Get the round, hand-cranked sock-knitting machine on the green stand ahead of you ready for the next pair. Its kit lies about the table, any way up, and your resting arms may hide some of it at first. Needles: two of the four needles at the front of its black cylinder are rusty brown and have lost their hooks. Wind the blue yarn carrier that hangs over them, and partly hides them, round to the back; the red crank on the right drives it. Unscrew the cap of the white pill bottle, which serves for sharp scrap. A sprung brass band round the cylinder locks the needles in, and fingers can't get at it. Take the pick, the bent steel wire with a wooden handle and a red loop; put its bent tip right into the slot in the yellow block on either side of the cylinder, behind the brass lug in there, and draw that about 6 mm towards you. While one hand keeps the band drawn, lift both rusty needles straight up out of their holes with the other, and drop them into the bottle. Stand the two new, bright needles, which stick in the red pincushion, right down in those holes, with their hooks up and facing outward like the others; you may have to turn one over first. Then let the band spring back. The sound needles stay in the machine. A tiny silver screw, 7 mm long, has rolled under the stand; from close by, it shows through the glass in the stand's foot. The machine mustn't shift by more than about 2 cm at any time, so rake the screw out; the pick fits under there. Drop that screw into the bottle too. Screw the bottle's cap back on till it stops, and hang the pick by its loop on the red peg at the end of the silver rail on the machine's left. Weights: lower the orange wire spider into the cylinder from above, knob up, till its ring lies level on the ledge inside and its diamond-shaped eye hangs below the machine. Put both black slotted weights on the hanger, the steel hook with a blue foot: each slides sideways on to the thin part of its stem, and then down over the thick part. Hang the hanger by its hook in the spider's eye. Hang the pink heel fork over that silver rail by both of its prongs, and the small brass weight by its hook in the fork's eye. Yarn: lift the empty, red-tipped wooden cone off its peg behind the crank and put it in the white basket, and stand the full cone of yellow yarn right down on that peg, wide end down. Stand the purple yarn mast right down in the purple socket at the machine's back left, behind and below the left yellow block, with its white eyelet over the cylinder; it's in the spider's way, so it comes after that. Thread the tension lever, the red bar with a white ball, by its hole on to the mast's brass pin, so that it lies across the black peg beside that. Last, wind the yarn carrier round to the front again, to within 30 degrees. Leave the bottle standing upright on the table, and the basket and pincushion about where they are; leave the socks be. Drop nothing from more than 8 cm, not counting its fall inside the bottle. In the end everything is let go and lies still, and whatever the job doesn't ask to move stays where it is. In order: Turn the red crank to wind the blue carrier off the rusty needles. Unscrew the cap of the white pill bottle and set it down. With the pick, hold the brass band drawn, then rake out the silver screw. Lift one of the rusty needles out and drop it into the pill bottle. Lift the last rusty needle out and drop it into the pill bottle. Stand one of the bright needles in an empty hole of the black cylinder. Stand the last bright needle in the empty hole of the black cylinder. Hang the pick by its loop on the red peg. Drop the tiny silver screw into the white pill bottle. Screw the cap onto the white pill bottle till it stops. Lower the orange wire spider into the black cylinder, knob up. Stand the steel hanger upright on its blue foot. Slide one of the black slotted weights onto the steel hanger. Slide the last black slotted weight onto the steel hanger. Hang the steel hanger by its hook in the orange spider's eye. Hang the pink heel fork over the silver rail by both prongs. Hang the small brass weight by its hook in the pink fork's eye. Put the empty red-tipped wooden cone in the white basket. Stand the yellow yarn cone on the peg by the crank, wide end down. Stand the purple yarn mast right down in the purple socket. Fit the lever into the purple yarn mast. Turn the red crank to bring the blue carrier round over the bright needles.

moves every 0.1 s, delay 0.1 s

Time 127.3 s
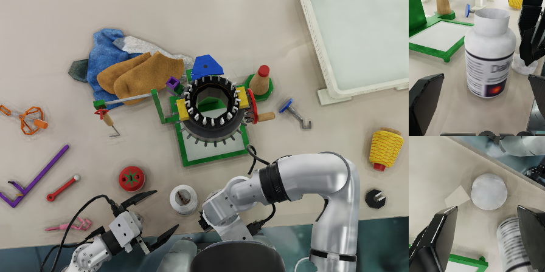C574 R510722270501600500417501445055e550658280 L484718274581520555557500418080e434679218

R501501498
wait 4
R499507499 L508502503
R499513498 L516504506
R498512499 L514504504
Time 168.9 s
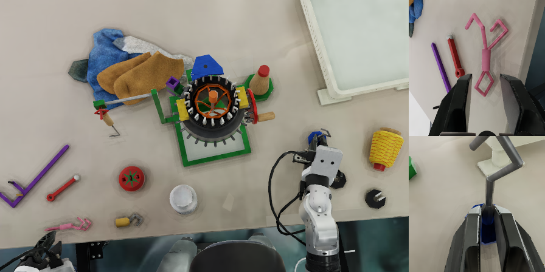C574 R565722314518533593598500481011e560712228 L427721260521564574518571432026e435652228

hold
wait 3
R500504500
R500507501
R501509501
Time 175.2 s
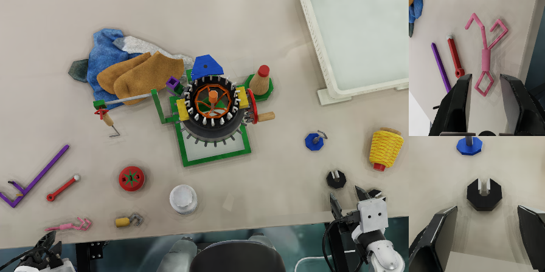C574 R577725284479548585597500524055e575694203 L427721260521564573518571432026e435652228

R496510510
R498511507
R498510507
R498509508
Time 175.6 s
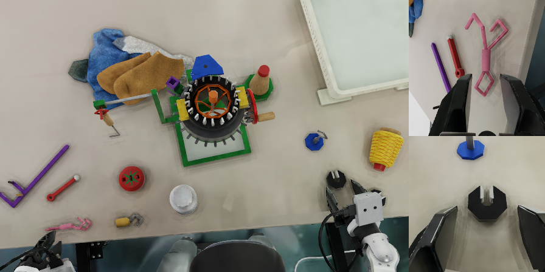C574 R576727289478547586597500524055e576696205 L427721260521564573518571432026e435652228

R499508504
R499507504
R499506505
R498507507
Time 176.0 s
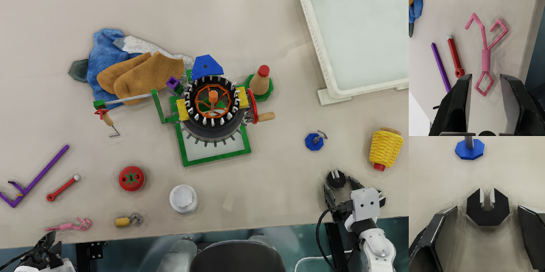C574 R575728290478547585597501524055e576697208 L427721260521564573518571432026e435652228

R498507506
R499506504
R499504501
R500503500
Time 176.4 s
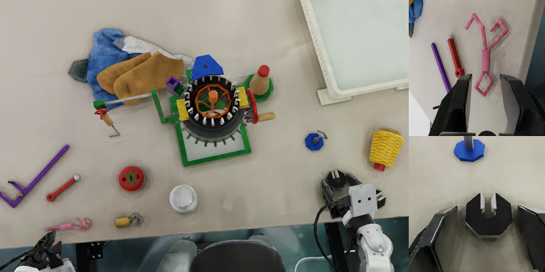C574 R575730292478548585597501524055e576698209 L427721260521564573518571432026e435652228

R500502500
R500502500
R499502500
hold
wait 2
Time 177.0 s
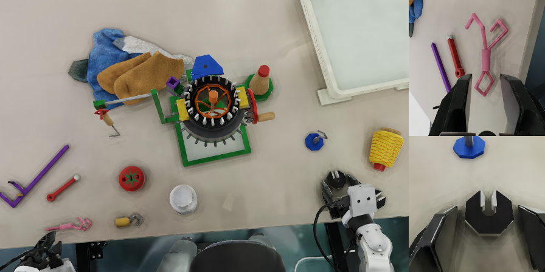C574 R575730292479548585597500524055e576698209 L427721260521564573518571432026e435652228

hold
R500500501500500500460
R500500501500500500460
R500500500500500500460
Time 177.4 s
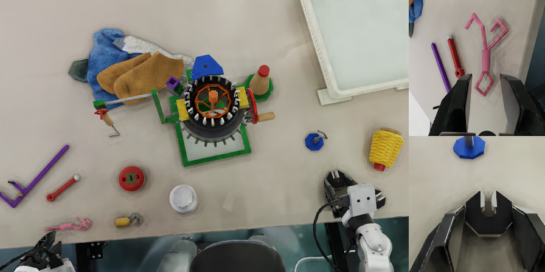C574 R575730292479548585597500524040e576698209 L427721260521564573518571432026e435652228

R500500500500500500461
R500500500500500500461
R500500500500500500461
R498486503
R497472506500499500490
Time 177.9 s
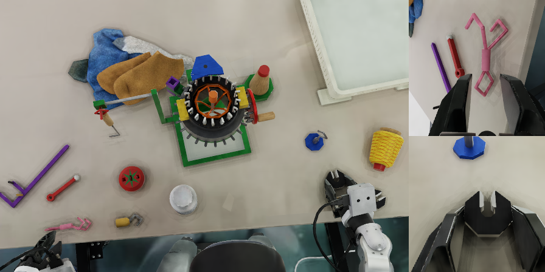C574 R575730292479550584597500524040e577698211 L427721260521564573518571432026e435652228

R491469516501497501490
R487477522501496501490
R487486522500496501490
R489491517499496501490
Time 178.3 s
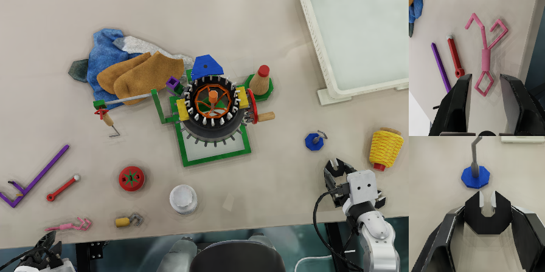C574 R571721299476549584596499528040e580698215 L427721260521564573518571432026e435652228

R491493513500497501490
R494495509
R496499508500499501490
R496500509
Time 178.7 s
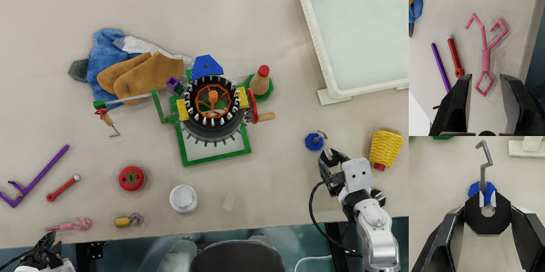C574 R568720302473549583595499531040e581698221 L427721260521564573518571432026e435652228

R496500509
R497500508500499500490
R498502507
R499503508
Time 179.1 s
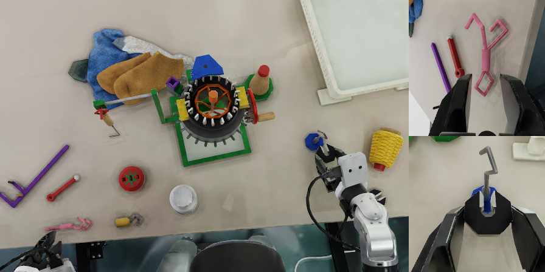C574 R567720305472550582595500533040e582699223 L427721260521564573518571432026e435652228

R499502506
R500499505
R500497503
R500496503
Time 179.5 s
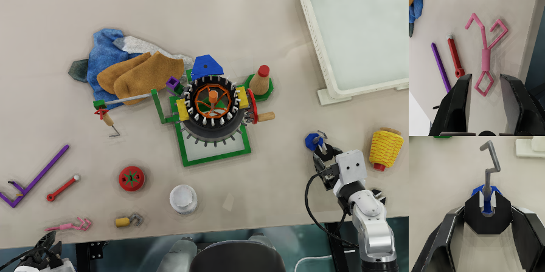C574 R567722305472551581594500533040e582699225 L427721260521564573518571432026e435652228

R500496503
R499496503
R500496503
R500497502
hold
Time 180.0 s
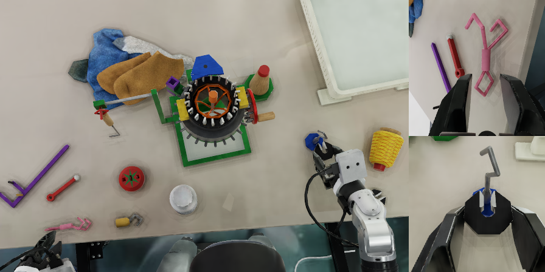C574 R566721306471549582594500533040e581699225 L427721260521564573518571432026e435652228

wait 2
R499499504
R498499508
R498501509
R497505508
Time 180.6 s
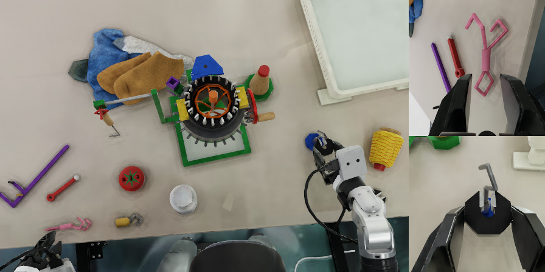C574 R566719309471547583595500533040e581700227 L427721260521564573518571432026e435652228

R497505507
R498504507
R499504505
R498504505
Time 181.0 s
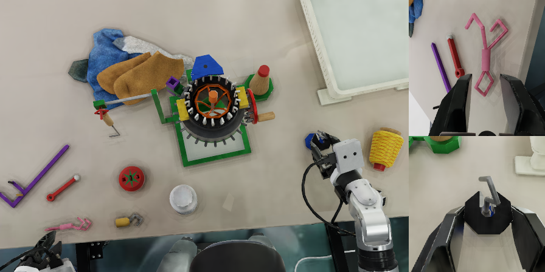C574 R565720312471548583595500533040e581700230 L427721260521564573518571432026e435652228

R498504506
R498503506
R499504503
R499504500
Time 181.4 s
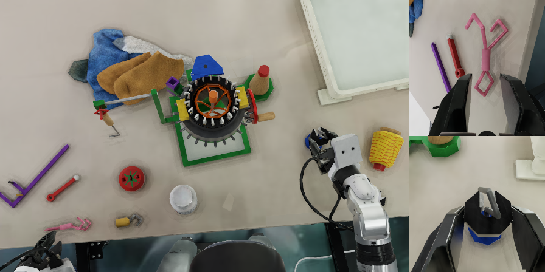C574 R564720314471548583595500533040e581700233 L427721260521564573518571432026e435652228

R500503499
R499502499
R500502499
R499502499
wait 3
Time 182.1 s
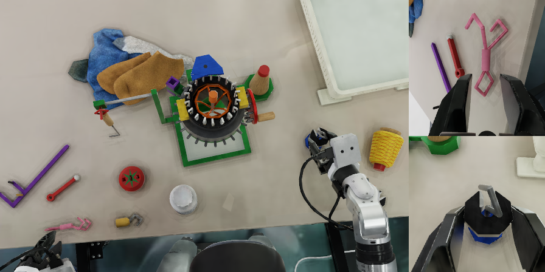C574 R564721314472549582595500533040e581701233 L427721260521564573518571432026e435652228

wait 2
R500502500
R500505500
R500507501
R501508500
R500508500
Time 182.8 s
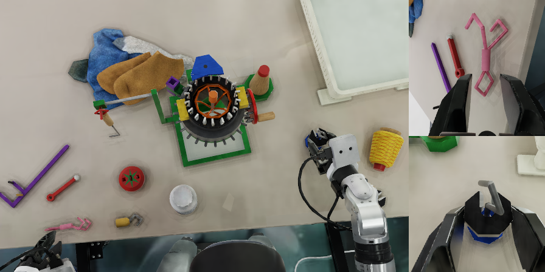C574 R564722314472549582595500532040e580701233 L427721260521564573518571432026e435652228

R500508500
R500507500
R500508500
R500509500
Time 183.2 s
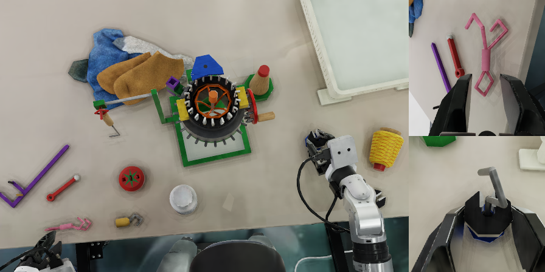C574 R564725314472549582595500532040e580702232 L427721260521564573518571432026e435652228

R500508499
R500505499
R500502499
hold
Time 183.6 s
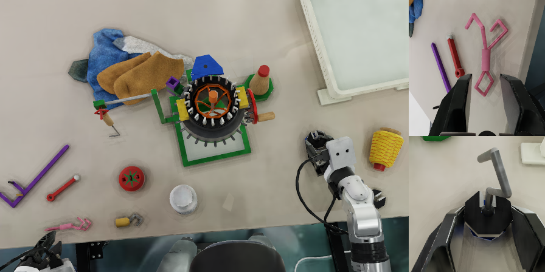C574 R564727314472549582595499532040e579702232 L427721260521564573518571432026e435652228

hold
R500501500500500501517
R500501500500500501517
R500501500500500501514
hold
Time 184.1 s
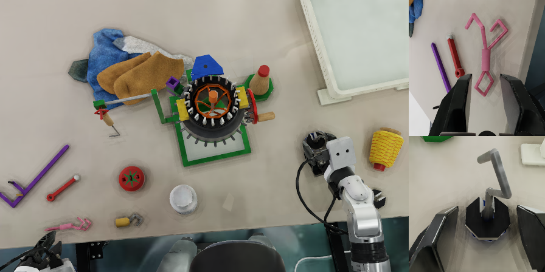C574 R564727314472549583595500532055e579702232 L427721260521564573518571432026e435652228

hold
hold
R503494488
R507487476
R513482469501505500500
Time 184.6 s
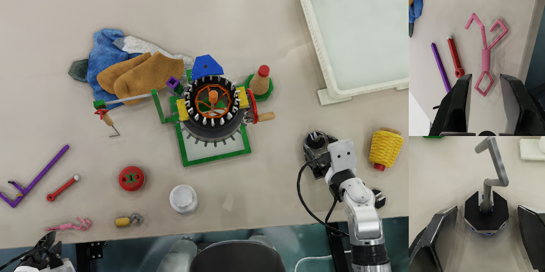C574 R566727309473550582595500532055e579701228 L427721260521564573518571432026e435652228

R518481470502509500500
R516485477502510500500
R518489477502512500500
R521493473501515500500
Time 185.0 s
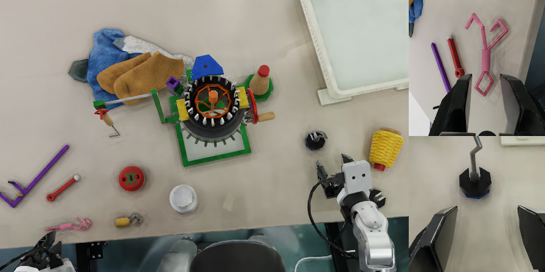C574 R572722300482549585598500521055e579699217 L427721260521564573518571432026e435652228

R519495476501513500500
R520495476501513499500
R523498473501515499500
R520498476501513499500
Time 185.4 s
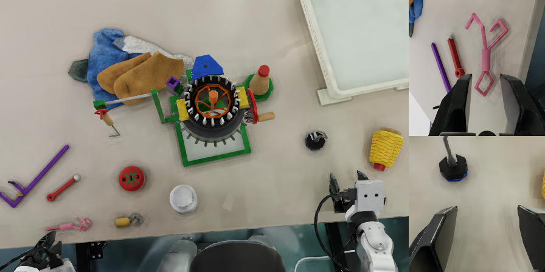C574 R580722290497550587600501503055e575698208 L427721260521564573518571432026e435652228

R519499477501513499500
R519501476501513499500
R520503475500513499500
R513500485501508499500
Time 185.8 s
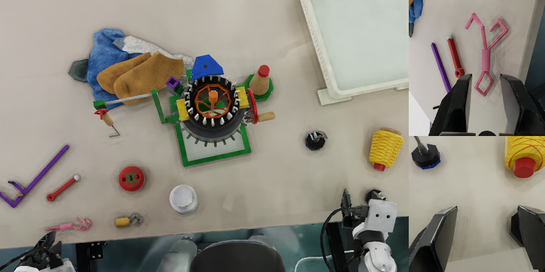C574 R587723282511549587599502487055e569697201 L427721260521564573518571432026e435652228

R511501487500506499500
R510503486499506499500
R511505485499507499500
R510504487499506499500
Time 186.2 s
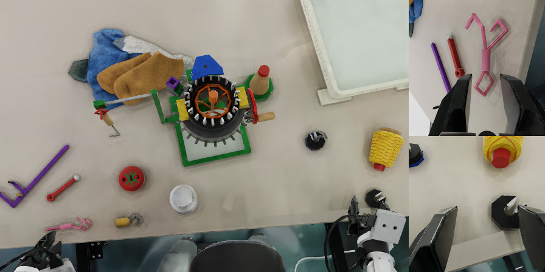C574 R590723278517548586598502479055e566696198 L427721260521564573518571432026e435652228

R508504489499505499500
R507504490499504499500
R507504490499504500500
R507504489498504500500
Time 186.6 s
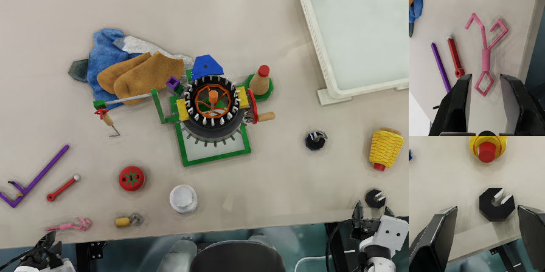C574 R593724276522547585597501475055e564696197 L427721260521565573518571432026e435652228

R507504489498504500500
R504503492499503500500
R502502494
R501502496e502495497
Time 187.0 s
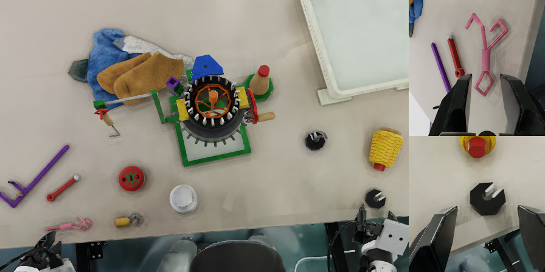C574 R594724274524547585596502471055e563695196 L427721260521565573518571432026e435652228

R501502496e503495497
R500503497
R500503497
R500502497
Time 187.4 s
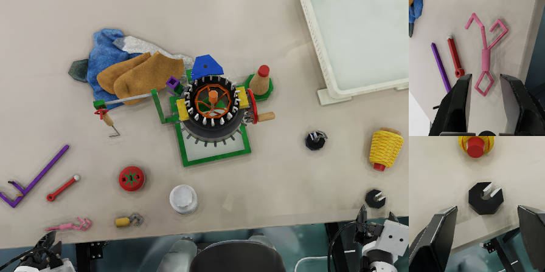C574 R594725274525548584596501472055e563695195 L427721260521565573518571432026e435652228

R500501498
hold
hold
hold
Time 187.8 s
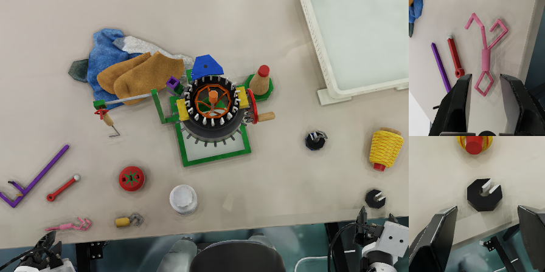C574 R594725273525548584596501471055e564695196 L427721260521565573518571432026e435652228

R502504507499497499500
R503508512500496499500
R504509510500496500500
R504509507
R504506508
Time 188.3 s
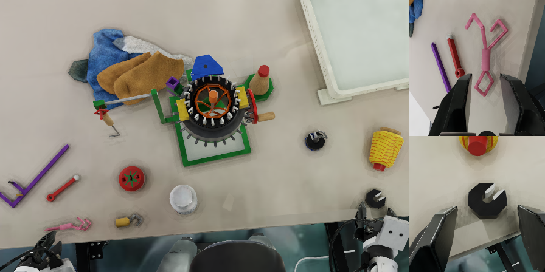C574 R595727277521548585597502475055e566696198 L427721260521565573518571432026e435652228

R503506509499499499500
R502505506
R502505505
R503505505
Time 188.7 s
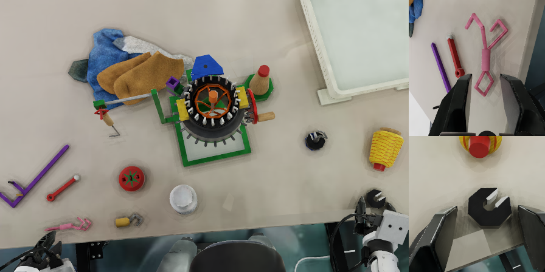C574 R595729280520548585597501476055e568698200 L427721260521565573518571432026e435652228

R504505506
R503505506
R502504504
R502502501
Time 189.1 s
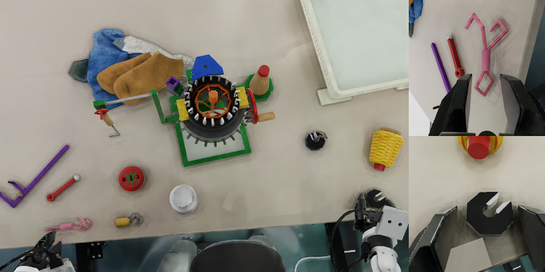C574 R596730282520548585597502476055e568698202 L427721260521565573518571432026e435652228

R502501500
hold
hold
hold
hold
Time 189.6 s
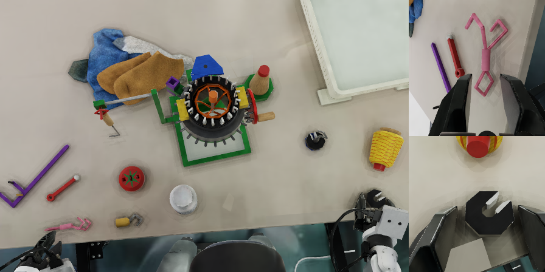C574 R596730281521549585597501476055e568699202 L427721260521565573518571432026e435652228

R501500501500500499460
R501500500500500500460
R500500500500500500460
R500500500500500500461
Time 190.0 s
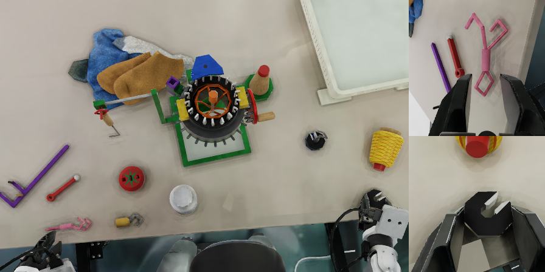C574 R596730282521549585597500476040e569699203 L427721260521565573518571432026e435652228

R500500500500500500461
R500500500500500500461
R496487503500498500490
R492473506500496500490
R479474514501490500490
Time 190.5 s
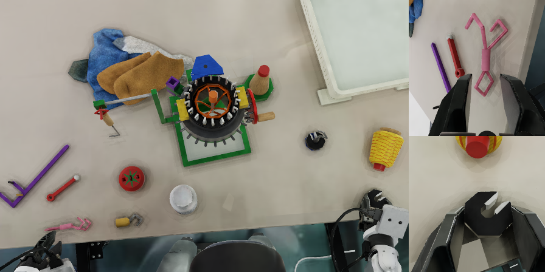C574 R596727282520550584597499478040e570698203 L427721260521565573518571432026e435652228

R469483521502486501490
R471493519501487501490
R468494520501485501490
R465494522500484501490
